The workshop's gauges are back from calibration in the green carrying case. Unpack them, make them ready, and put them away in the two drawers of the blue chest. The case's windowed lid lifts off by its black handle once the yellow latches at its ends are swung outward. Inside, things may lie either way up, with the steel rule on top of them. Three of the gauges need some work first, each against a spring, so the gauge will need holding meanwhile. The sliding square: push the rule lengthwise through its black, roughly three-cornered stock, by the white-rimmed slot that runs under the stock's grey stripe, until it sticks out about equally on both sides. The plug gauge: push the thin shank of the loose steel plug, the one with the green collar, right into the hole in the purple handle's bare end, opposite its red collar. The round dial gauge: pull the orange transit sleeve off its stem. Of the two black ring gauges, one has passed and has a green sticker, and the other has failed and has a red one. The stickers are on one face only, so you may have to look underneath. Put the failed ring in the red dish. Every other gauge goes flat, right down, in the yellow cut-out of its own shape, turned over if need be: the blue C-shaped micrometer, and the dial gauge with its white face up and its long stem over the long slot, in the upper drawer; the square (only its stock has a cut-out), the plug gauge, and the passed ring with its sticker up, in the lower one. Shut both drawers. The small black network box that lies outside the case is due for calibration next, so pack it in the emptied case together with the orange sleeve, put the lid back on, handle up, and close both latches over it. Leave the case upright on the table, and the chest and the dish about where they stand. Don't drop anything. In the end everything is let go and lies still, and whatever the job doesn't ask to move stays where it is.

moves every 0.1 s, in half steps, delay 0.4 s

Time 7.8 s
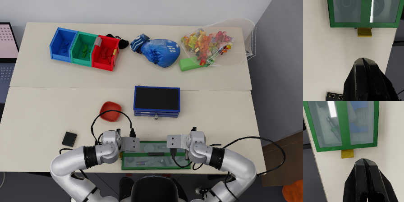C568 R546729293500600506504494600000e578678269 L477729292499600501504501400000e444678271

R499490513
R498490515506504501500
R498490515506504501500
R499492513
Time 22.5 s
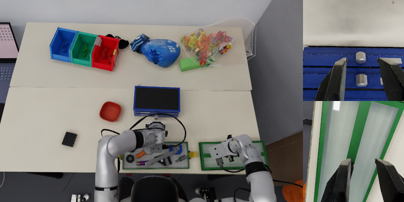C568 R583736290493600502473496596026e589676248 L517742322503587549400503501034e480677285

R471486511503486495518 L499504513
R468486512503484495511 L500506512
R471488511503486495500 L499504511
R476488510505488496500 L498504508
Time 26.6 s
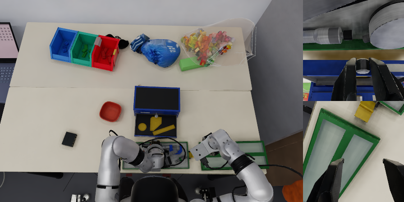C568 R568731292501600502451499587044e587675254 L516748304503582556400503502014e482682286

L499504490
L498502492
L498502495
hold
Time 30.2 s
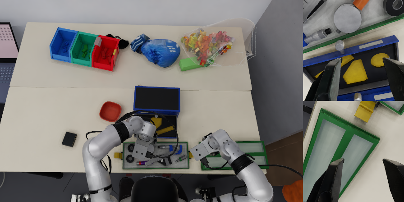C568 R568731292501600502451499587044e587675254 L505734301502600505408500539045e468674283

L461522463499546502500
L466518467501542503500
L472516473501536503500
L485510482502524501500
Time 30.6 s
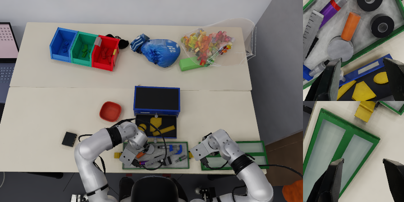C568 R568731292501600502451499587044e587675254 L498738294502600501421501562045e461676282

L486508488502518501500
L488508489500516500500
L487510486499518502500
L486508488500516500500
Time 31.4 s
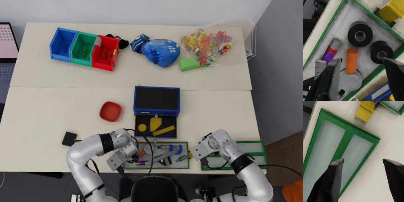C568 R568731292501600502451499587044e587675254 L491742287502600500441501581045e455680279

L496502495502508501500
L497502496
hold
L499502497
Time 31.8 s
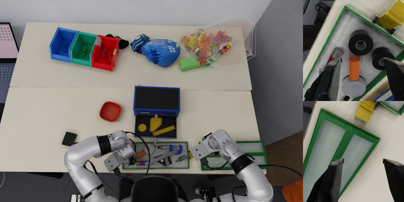C568 R568731292501600502451499587044e587675254 L489743285501600500446501584045e453682279

hold
hold
hold
hold
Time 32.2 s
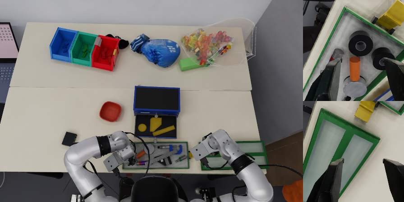C568 R568731292501600502451499587044e587675254 L489743285501600500447501585045e453682279

hold
L500512500
L502522501
L503530504
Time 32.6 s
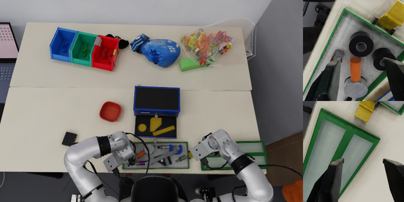C568 R568731292501600502451499587044e587675254 L489743285501600500448501585045e453683279

L504528505
L503524506
L503520506
L503516506
L502516505
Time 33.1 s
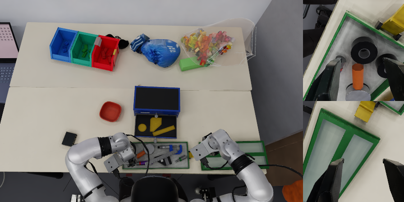C568 R568731292501600502451499587044e587675254 L489747284501600499448502585045e453685279

L503516504
L503516504
L503510504
L503504504
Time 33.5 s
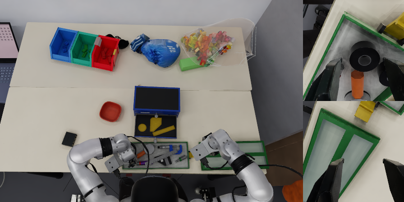C568 R568731292501600502451499587044e587675254 L489751285501600499448501585045e453688279

hold
hold
hold
L502500501500500500460
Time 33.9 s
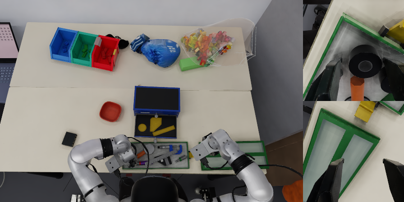C568 R568731292501600502451499587044e587675254 L489753285501600499448501585045e453689279

L502500501500500500460
L502500501500500500468
L502500501500500500468
L500500500500500500468
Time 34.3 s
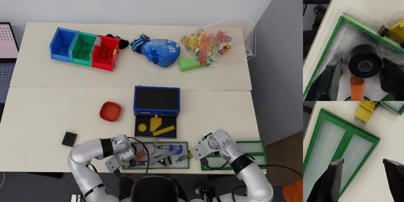C568 R568731292501600502451499587044e587675254 L489753285501600500448501585034e453689279

hold
hold
hold
hold
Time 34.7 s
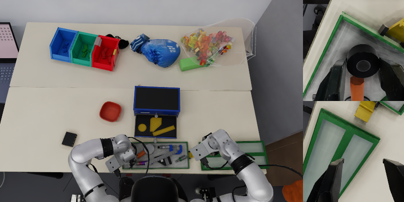C568 R568731292501600502451499587044e587675254 L489753285501600500448501585034e454689279

R490496501501500507500 L500488500
R482494504499498513500 L500478500
R465490506501496528500 L503462499498498495490
R452486508501494539500 L505452496499496490490
R444484506500494546500 L512456500499494477490
R443484505502494547500 L522464501501492464490
R442482507502494547500 L526472507503490458490
R442482507502494547500 L527470517508490456490
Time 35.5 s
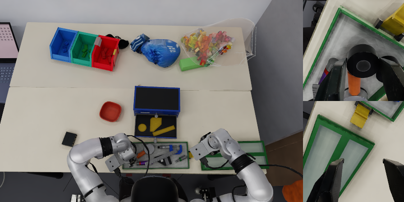C568 R564730293492600502450494586044e587676254 L489749286502600501447500585034e453687279

R441480508503494548500 L529468518506490456490
R442480507503494548500 L529468518508490456490
R443478507503494548500 L529468518506490456490
R442478509503494548500 L529468518506490456490
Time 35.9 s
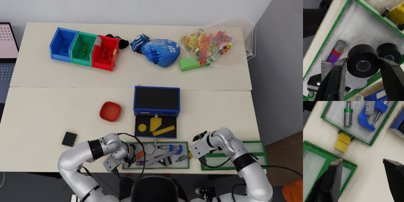C568 R555729294467594501450481584044e587676254 L492743286521598501442512581034e446686274

R442476509505496549500 L528466520505490455490
R443476507505496549500 L529464518505492455490
R445474508505496549500 L527464517503492454490
R445472508505496549500 L527464517503492454490
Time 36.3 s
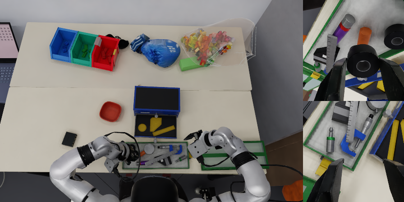C568 R545726295440580500454466582044e587679257 L496739289548588506441527576034e440687267

R447472509507498550500 L524464518503492454490
R447472509508498548500 L523464520502492455490
R447472509508498548500 L522464522502492455490
R447470509508500548500 L522464519500492454490
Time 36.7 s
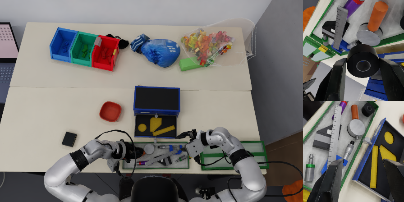C568 R536725295423564499461454580044e586683259 L500735290566574508445541573034e437688262

R451470510505500549500 L522464519500492454490
R453470511506500547500 L523462517500494454490
R470476509505500532500 L516470513501496469490
R489482508505502516500e497520501 L514472512500496468490
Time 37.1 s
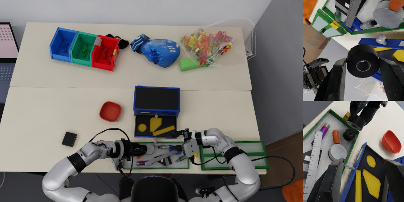C568 R526722296409541498473443577044e584689263 L504730293583555511454556569034e436690259

R500490504502502505500e503510495 L516468513496498461490
R499494502 L513474509497498469490
R499494502 L510474510498498471490
L510474508497498473490
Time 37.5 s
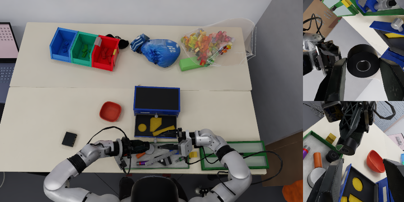C568 R519719297402520498486436576044e581695266 L507726295592536513465565567034e436693259

L512472511496498470490
L507478508498498478490e504522497
L507480508498498478490e504524497
L506478506498500478490
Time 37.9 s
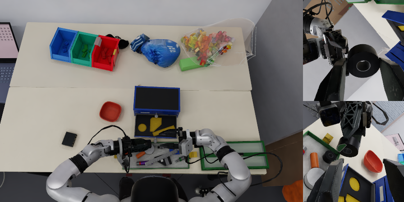C568 R519719298402519499487436576044e581696266 L509723296597520513476572566034e436697259

L510474508500500475490
L508476507499500477490
L504482505500498484490
L501486503500498491490
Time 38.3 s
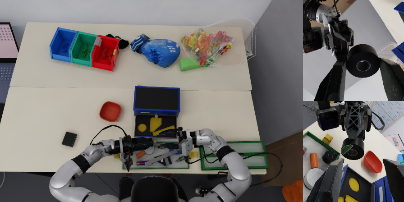C568 R519718298402518499487436576044e581696266 L510721297599508514485576563034e437701259

L499488502
L500488500
L500488500
L500490500
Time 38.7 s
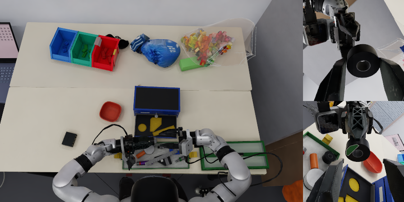C568 R519718298402518499488436576044e581696266 L512719298599498515492577563034e439703260

L501492498
L501494498
L501496498
hold
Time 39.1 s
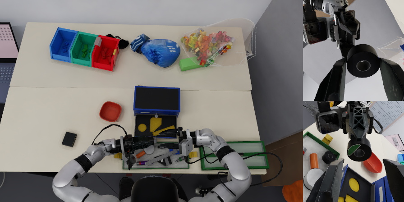C568 R519718298402518499488436576044e581696266 L512718299599497515493577563034e439703260

hold
hold
R489502499
R479504497501500498500
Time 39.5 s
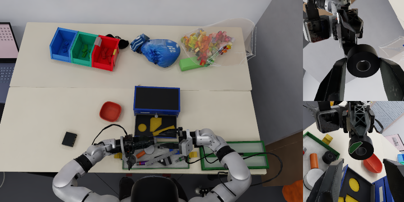C568 R519718298402518499488436576044e581696266 L512718298599496515494577563034e438703260

R479504497
R479504497
R482502499
R480502498
R480502498
R482500499
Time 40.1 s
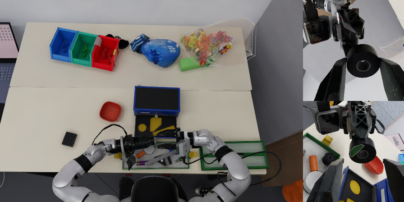C568 R516719297402519500488437576044e581696266 L512718298599496515494577563034e438703260

R484500500
R484500500
R489500499
R494500499
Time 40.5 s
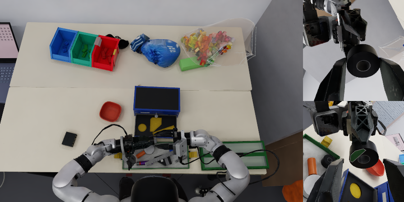C568 R514720297402519500488437576044e580697267 L512718298599496515494577563034e438703260

R496498500504500497460
R496498500504500497460
R497498498503498499467
R498498499503498499467
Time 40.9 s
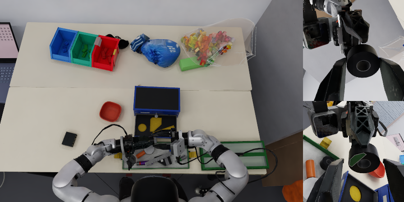C568 R512720297402519500488437576044e580697267 L512718298599496515494577563034e438703260

R498498499503498499467
hold
hold
hold
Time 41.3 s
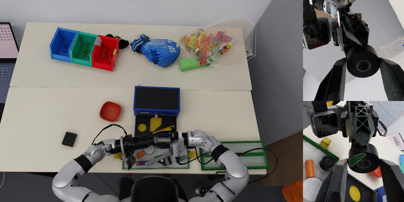C568 R512720297402519500488436576034e580697267 L512717298599496515494577563034e438703260

hold
L500502500499502502514
L500502500499502502511
L497502498500502500509
L491502500
R509502505500502496490 L470502497499500502500
